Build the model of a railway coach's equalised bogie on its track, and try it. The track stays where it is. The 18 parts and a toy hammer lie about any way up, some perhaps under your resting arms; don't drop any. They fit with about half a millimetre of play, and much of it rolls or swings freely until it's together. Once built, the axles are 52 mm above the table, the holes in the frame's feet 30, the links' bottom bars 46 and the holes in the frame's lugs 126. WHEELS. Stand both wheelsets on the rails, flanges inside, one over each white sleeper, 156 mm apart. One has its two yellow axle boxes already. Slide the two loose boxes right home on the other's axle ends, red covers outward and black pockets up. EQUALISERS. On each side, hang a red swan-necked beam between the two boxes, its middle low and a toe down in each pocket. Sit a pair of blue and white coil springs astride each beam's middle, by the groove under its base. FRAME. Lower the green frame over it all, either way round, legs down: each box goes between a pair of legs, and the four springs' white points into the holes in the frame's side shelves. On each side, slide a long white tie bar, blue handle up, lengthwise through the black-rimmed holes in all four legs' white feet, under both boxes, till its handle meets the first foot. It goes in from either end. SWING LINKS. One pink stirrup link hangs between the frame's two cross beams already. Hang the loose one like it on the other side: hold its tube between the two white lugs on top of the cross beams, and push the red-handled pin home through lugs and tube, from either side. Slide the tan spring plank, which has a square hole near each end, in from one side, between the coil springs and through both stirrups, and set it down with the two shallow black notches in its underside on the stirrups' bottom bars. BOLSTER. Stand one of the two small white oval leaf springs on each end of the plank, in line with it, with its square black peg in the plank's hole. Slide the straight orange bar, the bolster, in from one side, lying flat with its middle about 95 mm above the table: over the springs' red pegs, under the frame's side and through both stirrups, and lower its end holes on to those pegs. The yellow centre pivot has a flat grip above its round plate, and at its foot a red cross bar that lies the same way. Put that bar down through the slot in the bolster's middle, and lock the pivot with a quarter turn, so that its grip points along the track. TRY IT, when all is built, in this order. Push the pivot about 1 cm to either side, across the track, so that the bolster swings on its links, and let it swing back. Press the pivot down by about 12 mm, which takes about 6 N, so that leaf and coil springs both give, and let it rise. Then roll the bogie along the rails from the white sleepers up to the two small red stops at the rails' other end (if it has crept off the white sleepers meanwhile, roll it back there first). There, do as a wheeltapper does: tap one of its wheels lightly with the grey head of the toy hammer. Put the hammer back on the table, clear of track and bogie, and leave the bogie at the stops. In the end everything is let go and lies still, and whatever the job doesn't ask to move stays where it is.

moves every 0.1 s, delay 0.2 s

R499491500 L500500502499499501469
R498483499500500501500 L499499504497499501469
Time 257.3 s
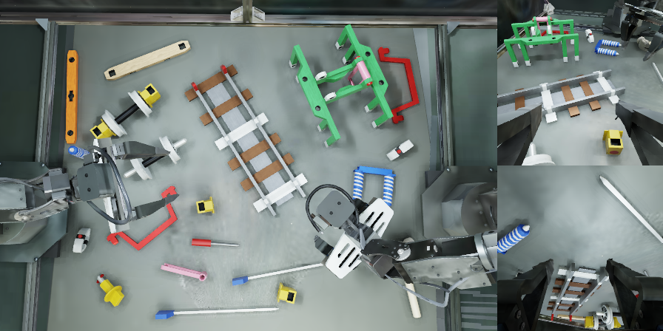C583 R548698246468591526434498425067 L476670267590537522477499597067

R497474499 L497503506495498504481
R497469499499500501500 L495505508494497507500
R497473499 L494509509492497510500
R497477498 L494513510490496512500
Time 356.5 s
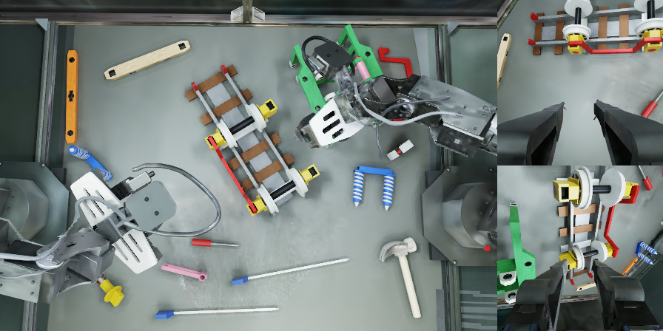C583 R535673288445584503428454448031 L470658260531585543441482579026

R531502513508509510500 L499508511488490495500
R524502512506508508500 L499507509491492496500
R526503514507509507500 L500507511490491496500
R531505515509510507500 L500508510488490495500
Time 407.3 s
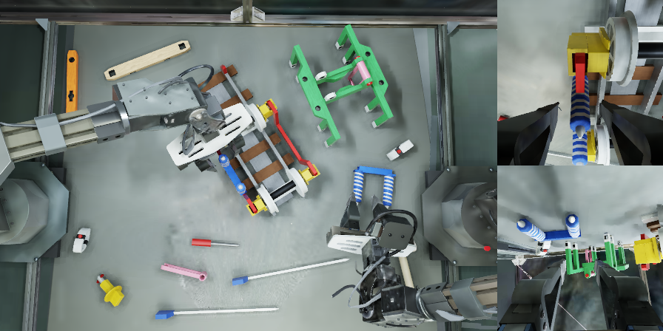C583 R565696260508548587401492513036 L497690276514597478415501448036

R496500496 L492456504501499498500
R496500496 L485455501
R495500496 L477468497500499501500
R496500497 L474482494500499502500
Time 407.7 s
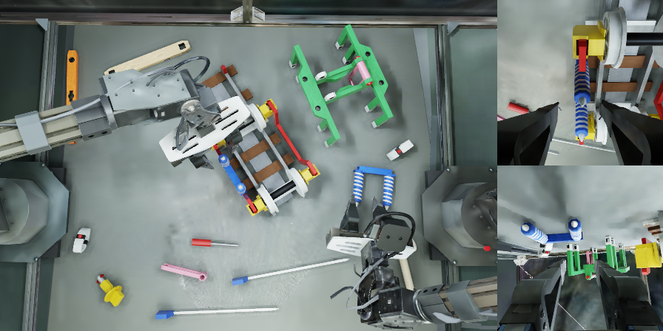C583 R565696260508548587401492513036 L494679276514597478415500448036

R497500497 L473494493499498503500
R498500498 L483497497
L488502497
L490506498500500501500
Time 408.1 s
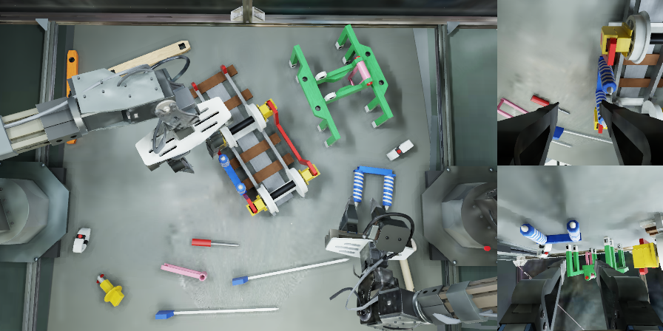C583 R564696259507549587401492513036 L486676273511597477415497447036

L490507497
L492505497500500501500
L493503498
L495502499
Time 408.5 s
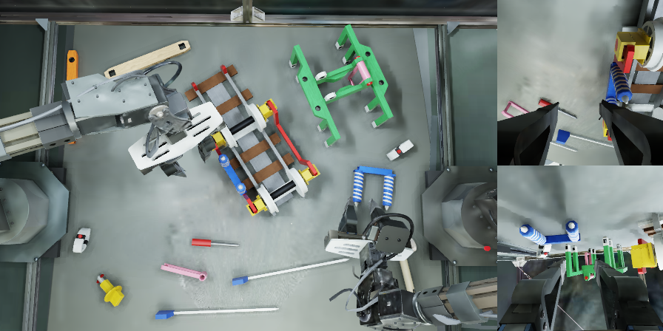C583 R564696259507549587401492513036 L483678272509597477415495447036

L496502498
L496502499
L496503499
L496503499
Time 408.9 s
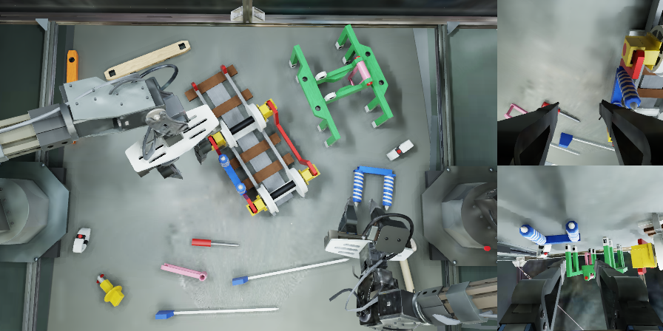C583 R564696259507549587401492513036 L481680271509597477416495446036

L497501499
hold
L499498500
L500498500
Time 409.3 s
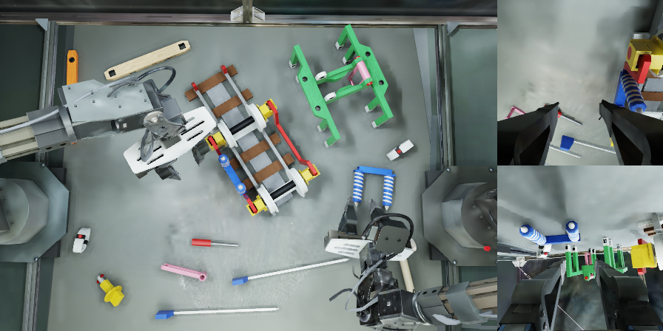C583 R564696259507549587401492513036 L481681271509597477416495446036

L500498499
L500498500
hold
hold
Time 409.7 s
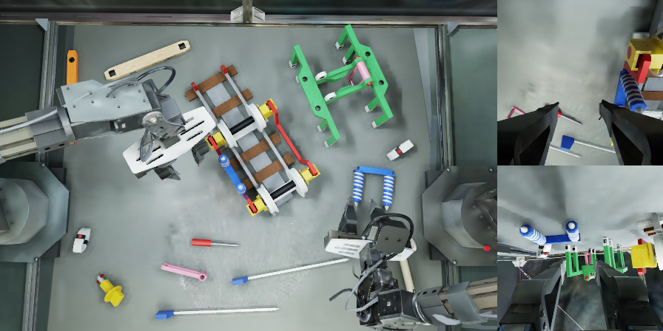C583 R564696259507549587401492513036 L481681271509597477416495447036

hold
R501506498500500499500
R502512496499499497500
R504518496499499496500
R503520497499500496500
R503518498499500497500
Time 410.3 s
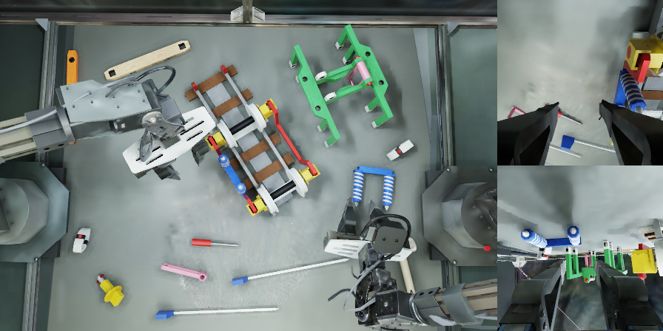C583 R564699258508549587401495512036 L481681271509597477415496447036

R503513499
R502510501
R502508503
R502507505
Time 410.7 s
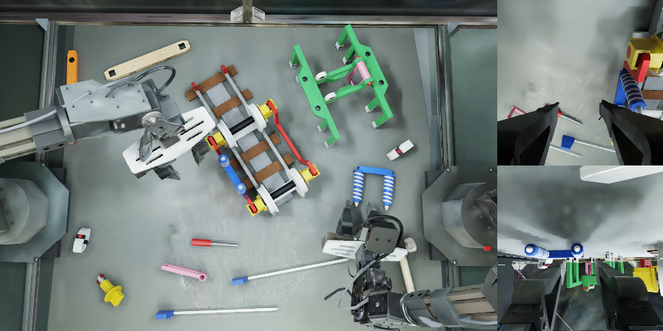C583 R565705257509550586401498511036 L481681271509597477415496447036

R503506506
R504506506
R504504506
R505504506
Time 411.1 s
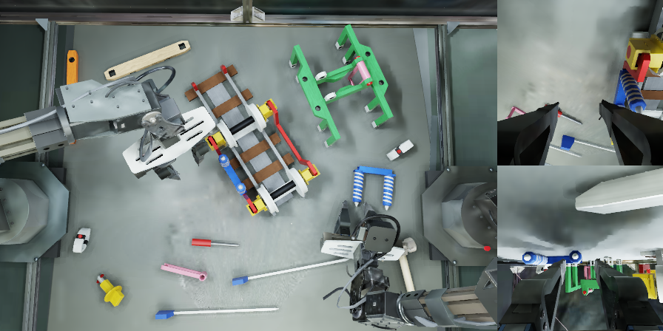C583 R564707257507551586401497510036 L481681271509597477415496447036

R506504507
R506504508
R505503507
R504501505
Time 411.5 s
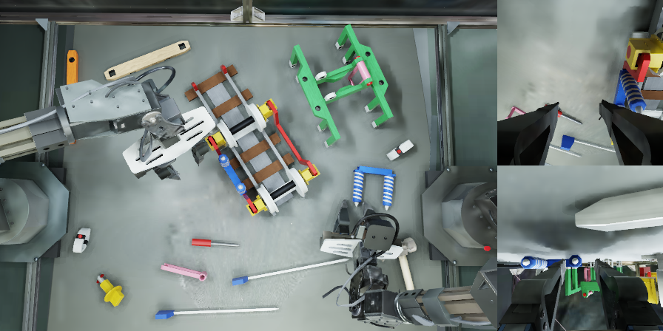C583 R564708258507551586401497510036 L481681271509597477415496447036

R505500505
R505500505
R504500504
R504500503
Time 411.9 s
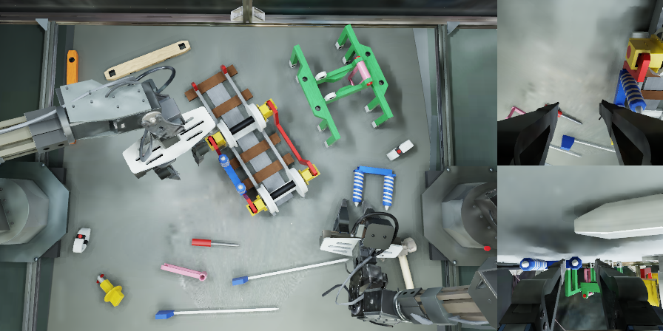C583 R564709258508550586401497511036 L481681271509597477415496447036

R503500502
R502500502
hold
hold
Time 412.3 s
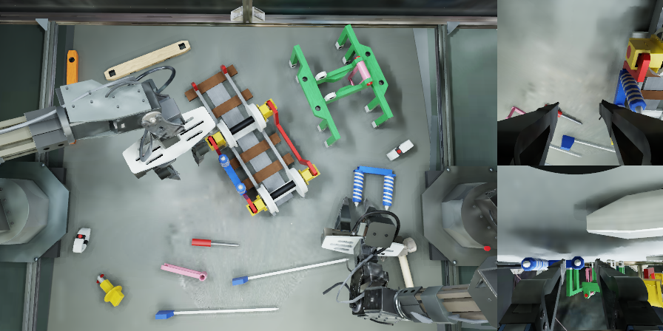C583 R565709259508550586401497511036 L481681271509597477415496447036

hold
hold
R500500500500500500464
R500500500500500500464
R501500500500500499478
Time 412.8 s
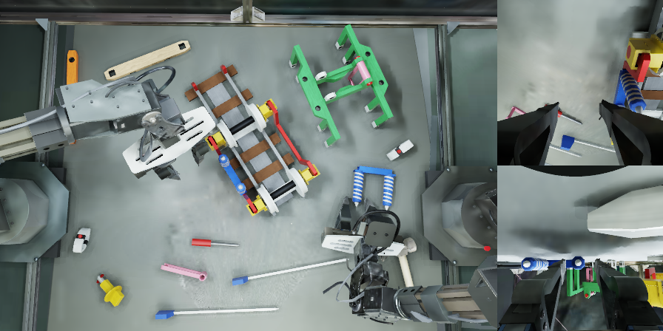C583 R565709259509550586401497511019 L481681271510597477415496447036

R500500500500500500484
R500500500500500500484
R500500500500500500484
hold
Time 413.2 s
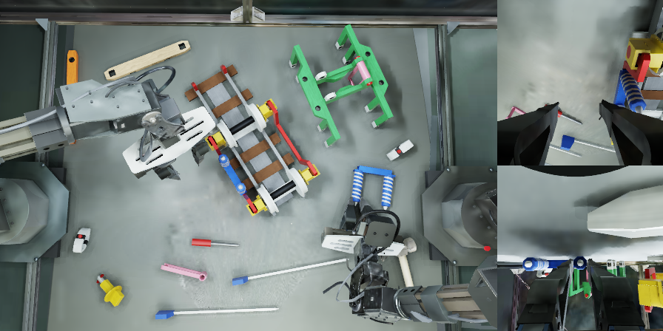C583 R565709259509550586401497511016 L481681271510597477415496447036

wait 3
R499491499499500501490
R499483498498500502490
R498472499496500505490
R499465500495500508490
R499462500492500512490
R499462500491499515490
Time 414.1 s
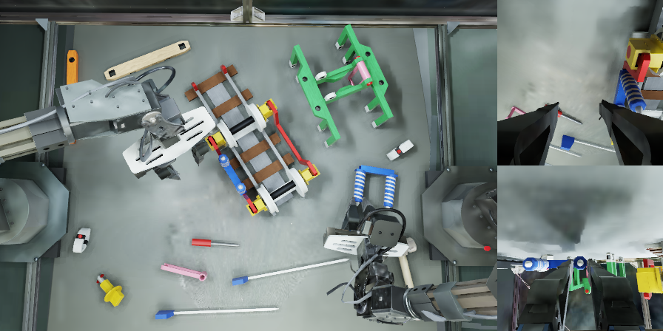C583 R565701259506553584401493512016 L481681271510597477415496447036

R498465500490499518490
R498468501489499518490
R496471501489498519490
R495473501490497520490
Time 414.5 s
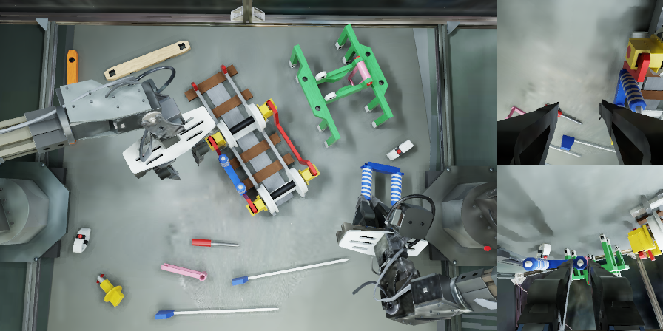C583 R565689260495563577404475514016 L481681271510597477415496447036

R494475501490497520490
R493477502490497520490
R491478501491496520490
R491480502491496520490
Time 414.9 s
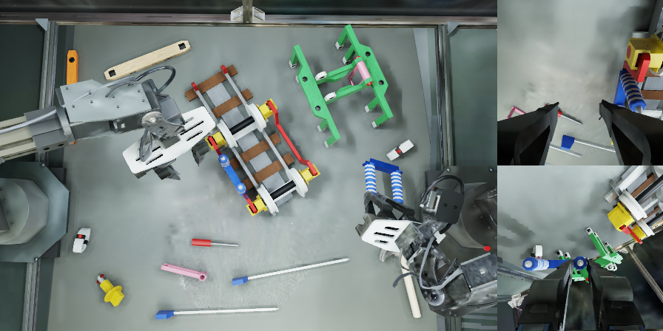C583 R564679261475570567414452517016 L481681271510597477415496447036

R490480503491497521490
R490481503492497520490
R490482504492497520490
R489481504493497520490
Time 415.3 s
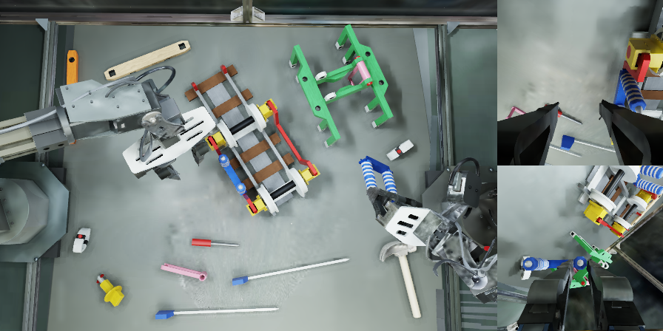C583 R562673262458569559426436521016 L481681271510597477415496447036

R488481504493498521490
R488481504493498521490
R487481505494498520490
R486481506494497520490
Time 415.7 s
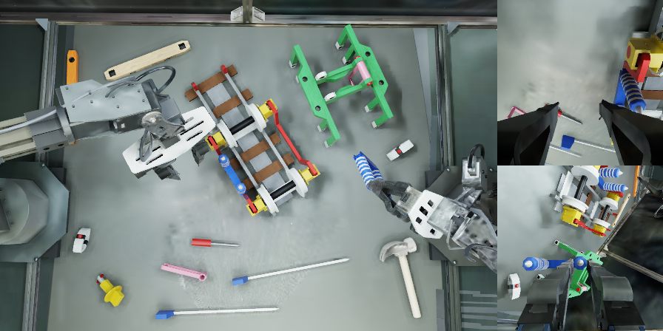C583 R560668264440562552445422529016 L481681271510597477415496447036

R485480508495498520490
R484479508495499520490
R482478509495499520490
R481477510495498520490
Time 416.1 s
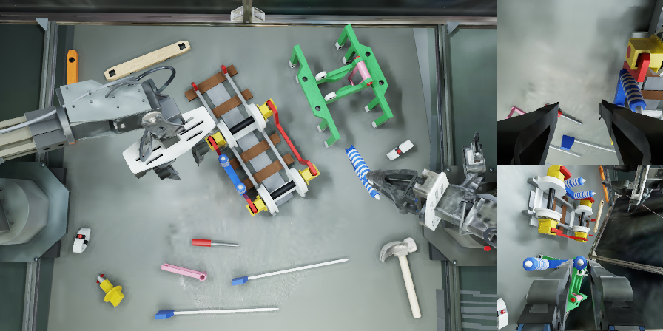C583 R556661268425547546469413538016 L481681271510597477415496447036

R476474514493498519490
R473472517492497518490
R470473520489496514490
R468474521488494510490
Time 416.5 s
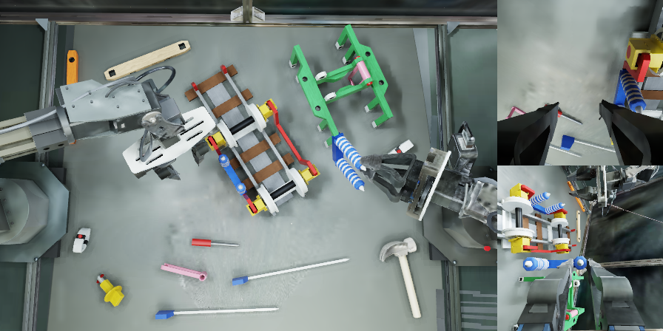C583 R550654273416534543489413547016 L481681271510597477415496447036

R466479522486493507490
R476484513491494505490
R486489504495496500490
R483485506493494498490
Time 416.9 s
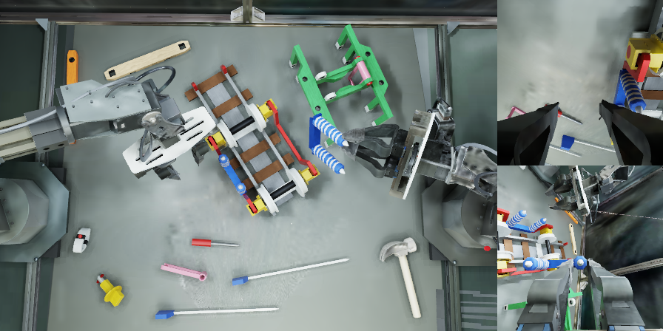C583 R542650281412532534494421561016 L481681271510597477415496447036

R477487512489492493490
R475489520486490489490
R478496523487490485490
R480498519488491485490
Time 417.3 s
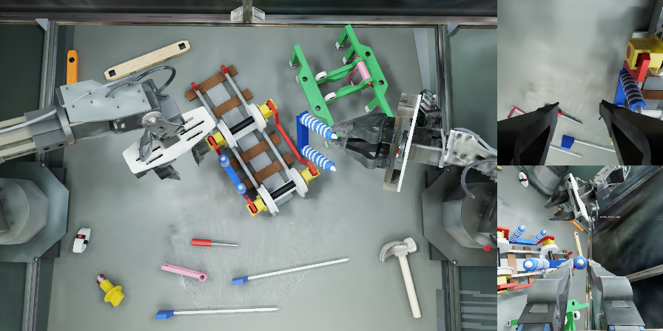C583 R536647283411540522487432572016 L481681271510597477415496447036

R481498516488491486490
R482500514489492485490
R484504514489493484490
R484507513490494484490
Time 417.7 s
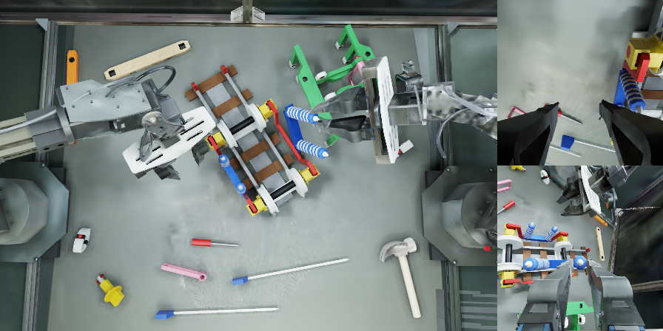C583 R531650289420560506468450580016 L481681271510597477415496447036

R485513510490494484490
R485517508490494484490
R487524506490495484490
R489530505491496485490
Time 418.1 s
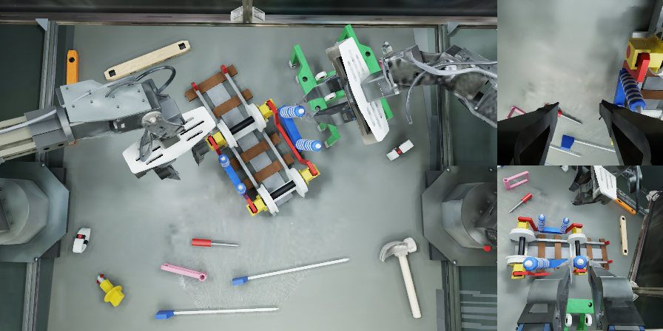C583 R527657292435575491454471584016 L481681271510597477415496447036

R491521503494497490490
R492522501495498492490
R492523500495498493490
R493523500495498494490
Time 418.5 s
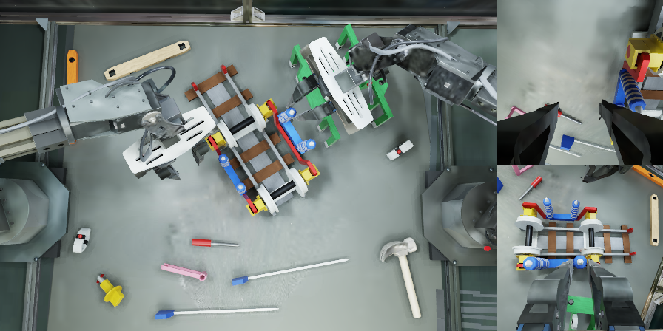C583 R526669294449584482449488585016 L481681271510597477415496447036

R493511500497498497490
R494507500498499499490
R495506500
R496507500499499500490
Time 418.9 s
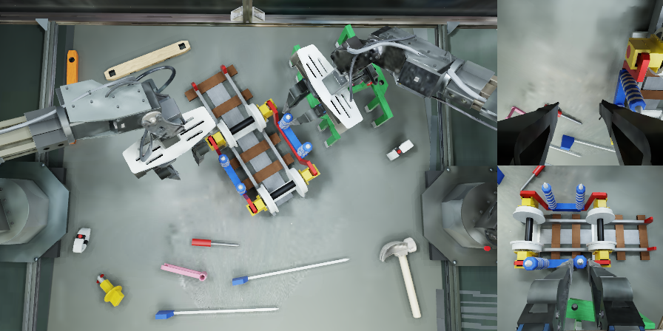C583 R526677294456586476448497585016 L481681271510597477415496447036

R497507499499499499490
R498506498
R498504498499499500490
R497502499
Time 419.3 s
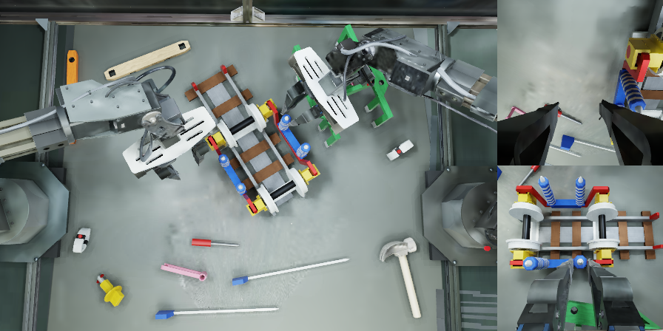C583 R526681295457587475448499586016 L481681271510597477415496447036

R496500498
R496501499
R496502499
R496502499
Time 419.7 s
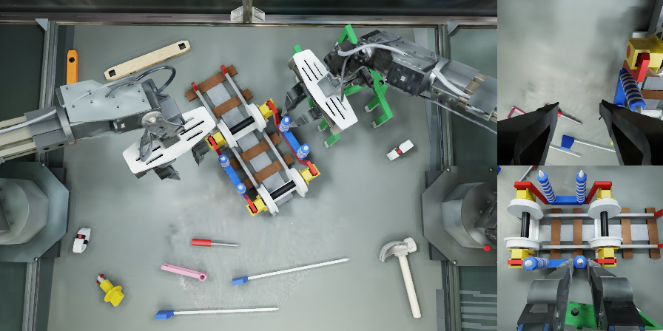C583 R526683294458587475448500585016 L481681271510597477415496447036

R496500498
R496498498
R496497498
R496496498
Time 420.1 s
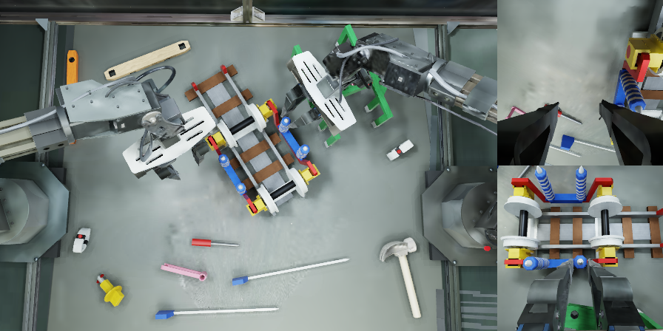C583 R526685294458587475448500586016 L481681271510597477415496447036

R496496498
R496496498
R497496499
R497496500
R498497500
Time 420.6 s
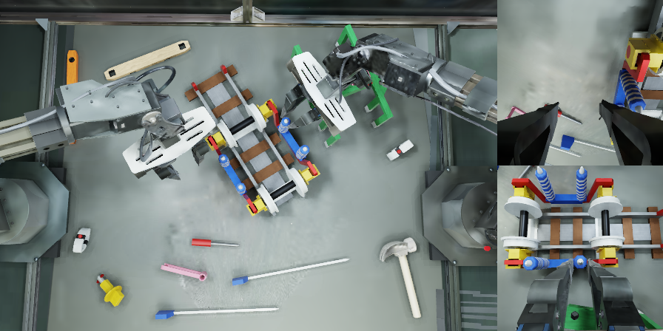C583 R526685294457587474448500585016 L481681271510597477415496447036

R498497501
R498497501
R498498501
R499499500
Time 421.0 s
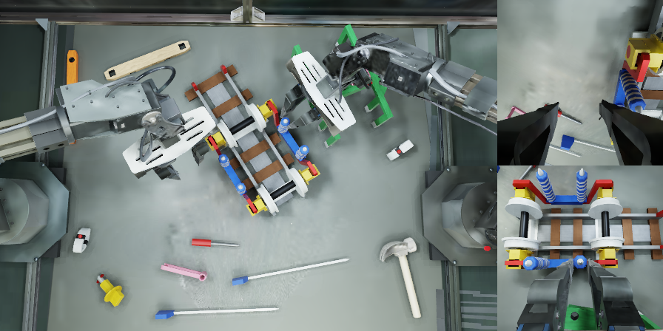C583 R525684294457587474448499585016 L481681271510597477415496447036

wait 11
R500502501
R501504502500501500490
R502505503
R502505503
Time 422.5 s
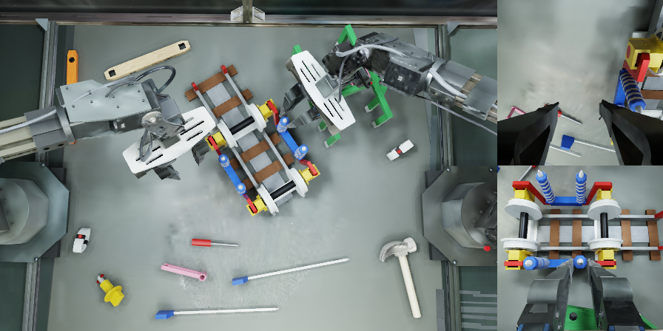C583 R525684295457587475448498585016 L481681271510597477415496447036

R502506501
R502505500
R503505501
R503505500
